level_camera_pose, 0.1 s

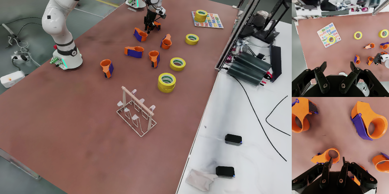R 60 772 1268, -18 98 -3, 50 7 -87, 42. L 460 321 1615, 0 100 2, -51 2 -86, 89. Camera 873, 5 80 60, 100 -6 0
R515693567482598497550507413042 L615580654500600502449502414089

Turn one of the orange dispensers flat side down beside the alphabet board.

R513700567481598496552507415042
